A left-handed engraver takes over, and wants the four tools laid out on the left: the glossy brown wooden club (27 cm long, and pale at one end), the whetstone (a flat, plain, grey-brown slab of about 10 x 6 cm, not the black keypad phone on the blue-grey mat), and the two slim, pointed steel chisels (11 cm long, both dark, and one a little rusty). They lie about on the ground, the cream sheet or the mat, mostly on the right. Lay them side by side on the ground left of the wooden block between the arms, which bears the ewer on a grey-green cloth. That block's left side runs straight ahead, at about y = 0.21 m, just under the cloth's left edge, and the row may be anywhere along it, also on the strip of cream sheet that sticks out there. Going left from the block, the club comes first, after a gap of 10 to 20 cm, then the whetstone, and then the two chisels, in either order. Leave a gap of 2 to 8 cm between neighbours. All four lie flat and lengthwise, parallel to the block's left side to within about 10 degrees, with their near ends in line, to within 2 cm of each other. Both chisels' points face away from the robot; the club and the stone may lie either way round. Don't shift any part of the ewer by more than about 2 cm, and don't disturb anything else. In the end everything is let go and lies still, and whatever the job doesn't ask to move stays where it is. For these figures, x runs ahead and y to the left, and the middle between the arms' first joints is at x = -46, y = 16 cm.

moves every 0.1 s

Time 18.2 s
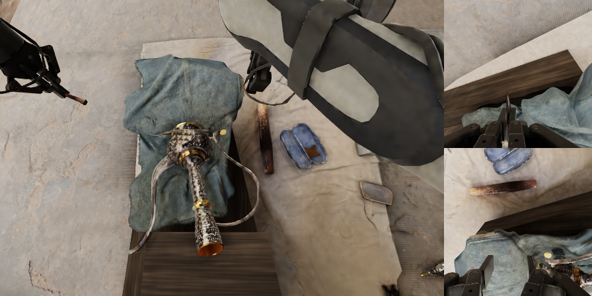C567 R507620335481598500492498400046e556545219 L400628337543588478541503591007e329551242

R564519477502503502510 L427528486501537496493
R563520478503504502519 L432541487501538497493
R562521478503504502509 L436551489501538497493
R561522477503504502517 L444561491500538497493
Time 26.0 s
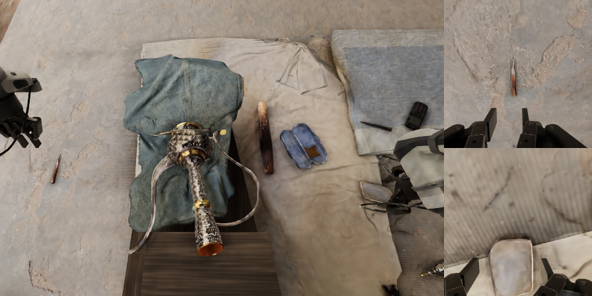C567 R612716296480598507468500405078e579555244 L345682329500592461600500499036e321558254

L500499501
hold
hold
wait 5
R499498499500500500460
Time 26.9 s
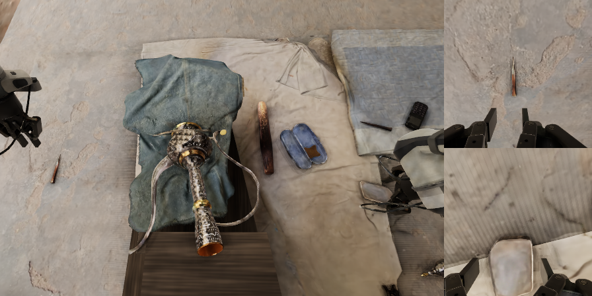C567 R612716296480598507468500405077e579555244 L345681329500592461600500499036e321558254

R499499499500500500460
R499498499500500500460
R499499499500500500460
R499498499500500500460
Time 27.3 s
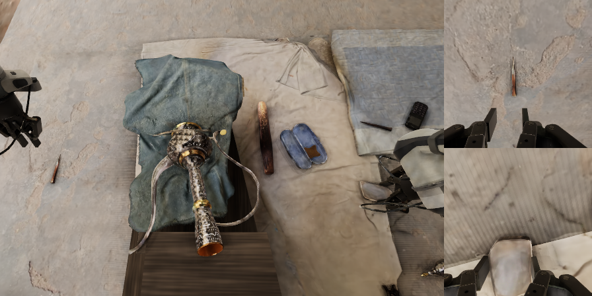C567 R612716296480598507468500405056e579555244 L345681329500592461600500499036e321558254

R499498499500500500460
R499498499500500500460
R500499500
R500499500
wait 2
R500495500 L504496501500498500500
R500490500 L508491501500497500500
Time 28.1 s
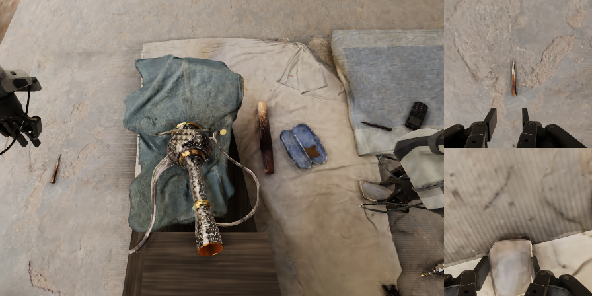C567 R612715296480598507468500405056e579554243 L345681329500592461600500499036e321558254

R499479500 L517482502500492500500
R497468500 L524473502499489500500
R487454502 L532463502499482501500
R478443504499499501490 L537456501499477502500
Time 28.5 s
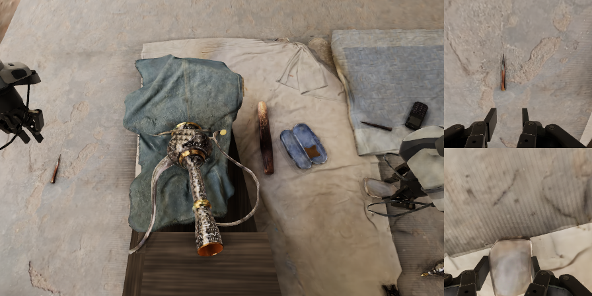C567 R612707298481598507468501405056e576551236 L352674330506591460600498510036e322557253

R463434509 L540452501499474502507
R453428511499498501490 L540451501499472503507
R444427513499497501490 L540451500498471502516
R440429515499496501490 L539452500498471502509
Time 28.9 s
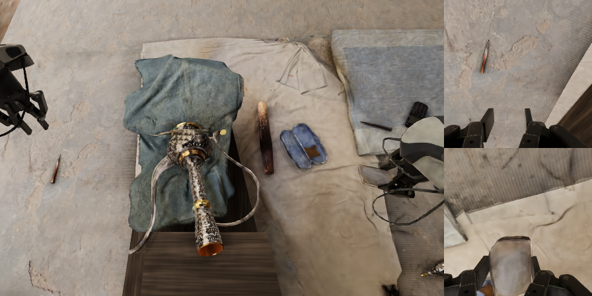C567 R599687302480598507471501404056e570545217 L364660332517591461594498535047e324555250

R437434516499496500490 L539453501498471502518
R437439517499496499490 L539454501498471502510
R437443518498496499490 L540455501498470501519
R437445520498496499490 L541455500498470501510
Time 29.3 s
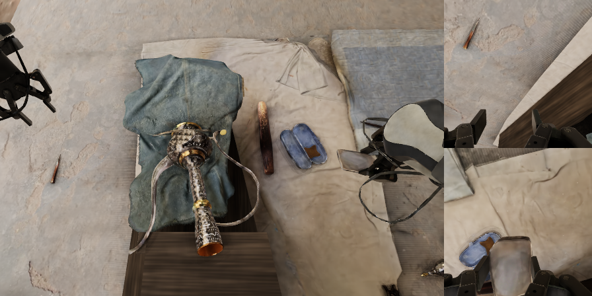C567 R578668307478597507476502403056e565543202 L376647333528589465580498560066e326553246

R438446523498496498490 L540455500498470501519
R438446526497495498490 L540455501498470501509
R436449527497495498490 L541456502498470501517
R434451528497496498490 L542457503499470501508
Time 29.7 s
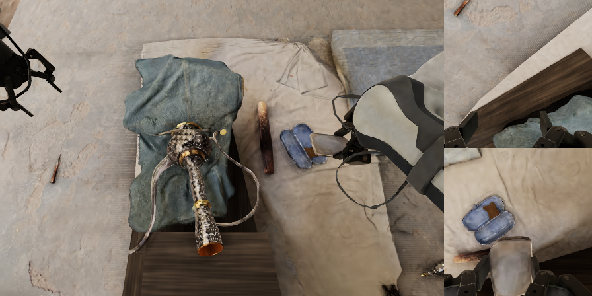C567 R557652312478597506482502402056e562543196 L389633334538588472561499579084e328551241

R432455529497496498490 L543459504499469500508
R429457530497496499490 L543459504499469500500
R426461531497496499490 L543460504499469500500
R424465533497496500490 L543460504499469499500
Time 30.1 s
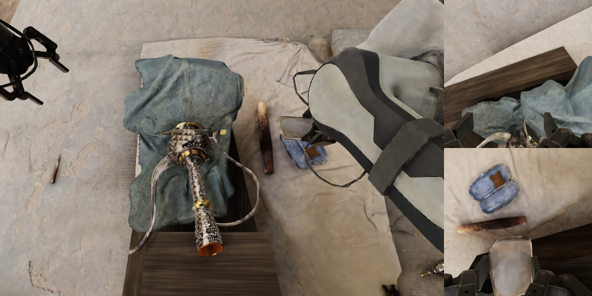C567 R535638318479598506488504401056e560543196 L402621336545587483536500593088e331549236

R421471536496496500490 L545462505499471499500
R419476537495496500490 L546463505499473499500
R417480539495497500490 L549468506499477499500
R416483540495497500490 L552472507500480499500
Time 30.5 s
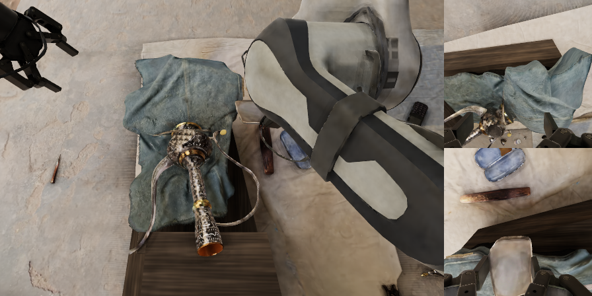C567 R511629324478597505493504400056e558543205 L416610337549587493514500599088e333548233

R415487540495496499490 L555484508500484499500
R416490540495496499490 L557495510500488500500
R415493540496497499490 L556512513499492501500
R414496541496498499490 L556524515499494501500
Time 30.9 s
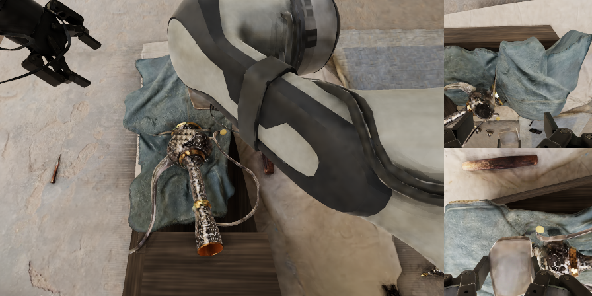C567 R485624330478597504498503400056e553545219 L432607337551586498505499600088e336549236

R420500539496499498490 L550534516499496501500
R426503537496500498490 L544538515499496501500
R440505533496501499490 L535536512500496501500
R451507530496501499490 L528531510500496501500
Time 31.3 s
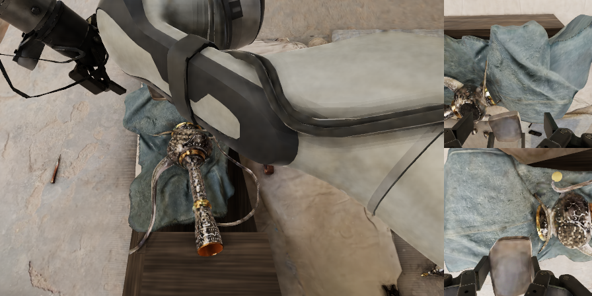C567 R464623336478597502500502400056e547550233 L444618339551586497504501600088e340553244

R471508524497502499490 L522524509501496501500
R485507519497502498490 L517519508501496502500
R494507514497502498490 L513514507501496502500
R498506511498502497490 L511512507501497502500
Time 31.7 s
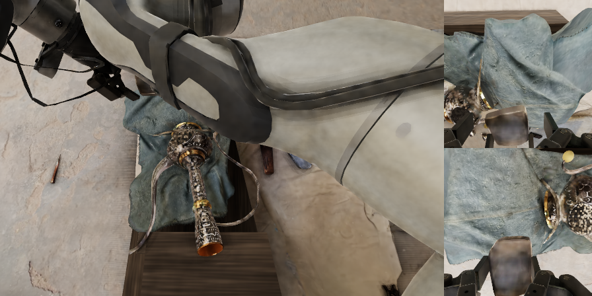C567 R459623338477597501501501400056e545553239 L448623339551586497504501600088e341555247

R498507509498503498490 L508508507501497501500
R498508509498503498490 L506505508501496501500
R497508508498502498490 L505503508501496501500
R497506507 L505503507501496501500
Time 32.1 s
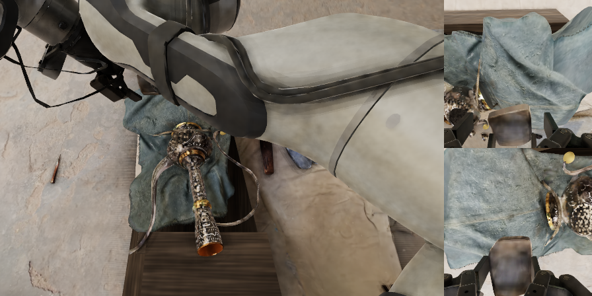C567 R459624340479598500499500400056e544554241 L449624339551586497504501600088e342556247

R497502505 L505503506501497501500
R498499503 L505503506501497501500
R500497500 L504503505501497501500
R501497498 L504502504
